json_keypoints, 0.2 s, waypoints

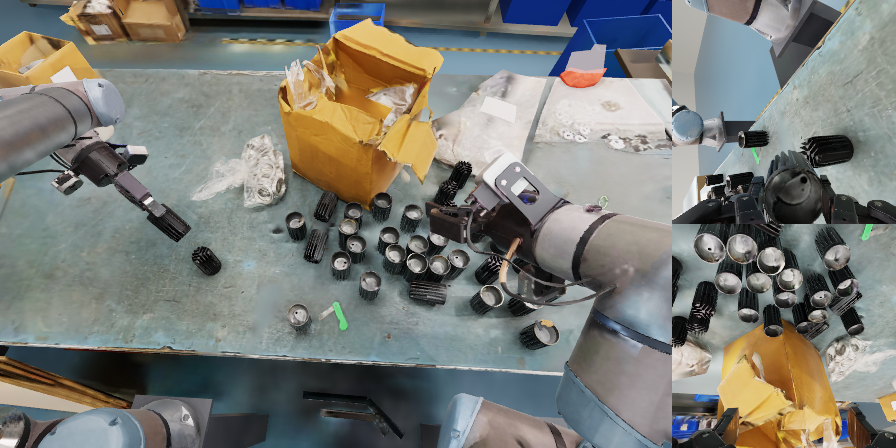R 361 -157 332, 68 40 -61, -41 90 13, 88. L 420 407 168, -45 -70 -56, 28 48 -83, 48. Camera 72 -1 750, 50 4 -87, 5 -100 -2
{"right": {"points": [279.0, -204.7, 405.8, 382.9, -205.8, 325.2, 338.9, -108.6, 338.9]}, "left": {"points": [473.4, 491.8, 235.0, 429.4, 423.8, 140.1, 410.5, 391.1, 196.7]}}

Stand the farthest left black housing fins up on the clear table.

{"right": {"points": [263.1, -104.0, 349.1, 377.1, -78.5, 288.8, 313.8, 7.6, 301.4]}, "left": {"points": [466.7, 395.9, 218.8, 401.6, 297.9, 191.6, 399.4, 295.7, 219.2]}}
